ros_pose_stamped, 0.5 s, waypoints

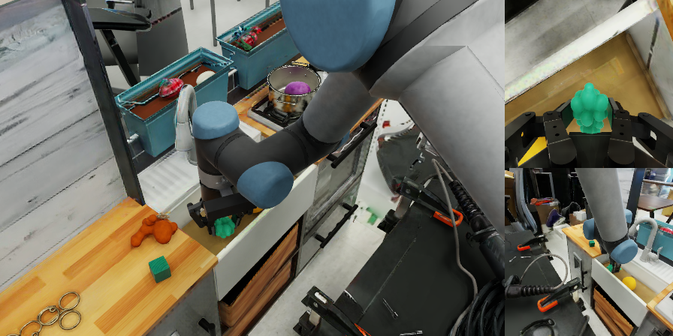R 644 42 59, 0 0 -100, 46 89 0, 38. Camera 225 398 807, 47 -50 -72, -73 -69 0
pose: {position: {x: 0.6440, y: 0.0416, z: 0.0587}, orientation: {x: 0.235, y: 0.972, z: 0.000, w: 0.000}}
gripper: {position: 0.0384}

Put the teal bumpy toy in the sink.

pose: {position: {x: 0.6434, y: 0.0420, z: 0.0359}, orientation: {x: 0.226, y: 0.974, z: 0.001, w: 0.001}}
gripper: {position: 0.0004}
